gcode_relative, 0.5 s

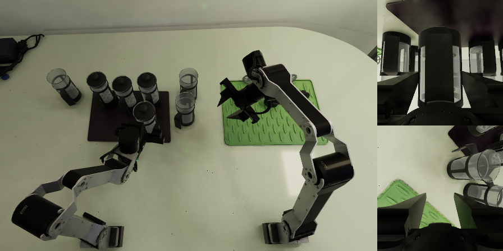R 378 -116 164, 8 47 -88, 67 62 40, 47. L 374 154 107, 88 -20 -43, 22 98 0, 69. Camera -4 6 867, 42 0 -91, -2 -100 -1

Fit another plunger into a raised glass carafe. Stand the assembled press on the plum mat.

T1 G91 G1 X51.2 Y-81.7 Z-49.7 A-19.8 B-21.4 C13.1 S47.6
T2 G91 G1 X38.2 Y35.4 Z-29.6 A0.3 B-0.5 C10.0 S27.5
